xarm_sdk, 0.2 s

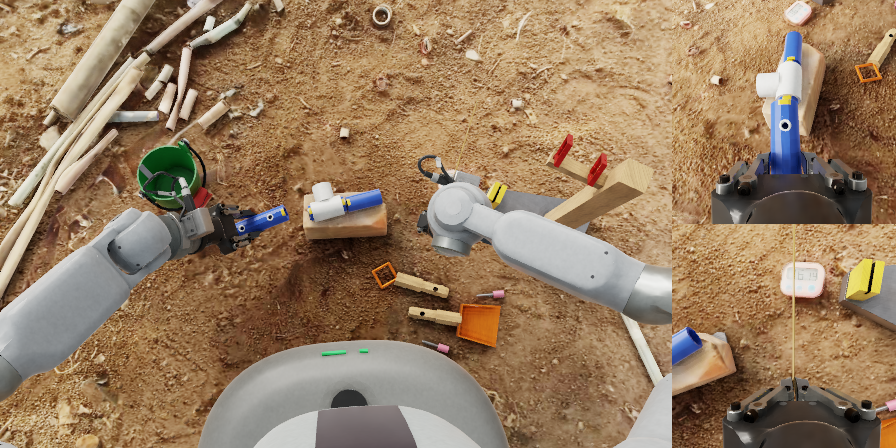R 424 -179 145, 16 -6 -99, -31 -95 0, 2. L 445 174 157, 31 -51 -80, -93 -33 -14, 32. Camera 148 25 1255, 26 0 -97, -2 -100 0
right.set_servo_cartesian([423.7, -179.1, 144.7, 179.8, -9.8, -18.2])
right.set_gripper_position(17)
left.set_servo_cartesian([444.9, 173.5, 156.8, -169.8, -35.5, -76.4])
left.set_gripper_position(281)

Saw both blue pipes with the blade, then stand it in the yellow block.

right.set_servo_cartesian([421.9, -208.0, 141.0, 179.4, -9.4, -22.1])
right.set_gripper_position(0)
left.set_servo_cartesian([445.7, 176.9, 163.0, -173.7, -37.6, -72.8])
left.set_gripper_position(0)
